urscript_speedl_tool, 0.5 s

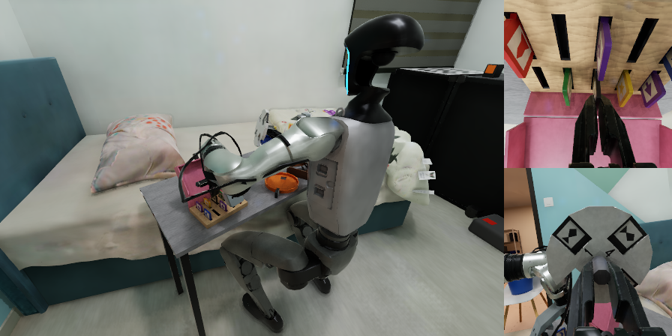R 50 237 663, -85 -52 -7, -16 14 98, 15. L -127 430 584, -23 93 27, -74 1 -67, 4. Camera 563, 0 49 87, 100 0 0

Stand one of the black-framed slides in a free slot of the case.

speedl(in_tool([0.000, 0.000, 0.000, 0.00, 0.00, 0.00]), a=5) # right
rq_move(255) # right
speedl(in_tool([0.002, 0.000, 0.006, 0.00, 0.00, 0.00]), a=5) # left
rq_move(255) # left
